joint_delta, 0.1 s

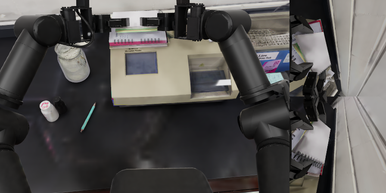R joints -80 -12 38 -55 -77 59 -8, 702 14 267, 61 63 -48, 51 -77 -38, 80. L joints -87 35 -60 -63 96 52 4, 699 125 268, 65 -58 -49, -45 -82 36, 78. Camera 5 7 859, 54 3 -84, 2 -100 -3

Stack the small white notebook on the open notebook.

R496512517526517480531497 L502484489522483485474498
